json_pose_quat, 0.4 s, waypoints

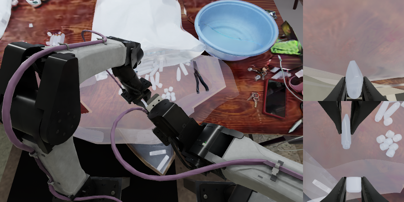R 226 -12 98, 55 26 -79, 66 -73 21, 17. L 293 53 48, -31 -38 -88, 69 -72 7, 16. Camera 67 10 574, 42 4 -91, 3 -100 -3
{"right": {"position": [0.226, -0.012, 0.098], "rotation": [0.015, -0.872, -0.370, -0.321], "gripper": 0.017}, "left": {"position": [0.293, 0.053, 0.048], "rotation": [0.122, 0.901, 0.355, -0.218], "gripper": 0.016}}

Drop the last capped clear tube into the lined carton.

{"right": {"position": [0.228, -0.011, 0.098], "rotation": [0.018, -0.871, -0.371, -0.323], "gripper": 0.001}, "left": {"position": [0.284, 0.035, 0.072], "rotation": [0.185, 0.900, 0.319, -0.233], "gripper": 0.001}}
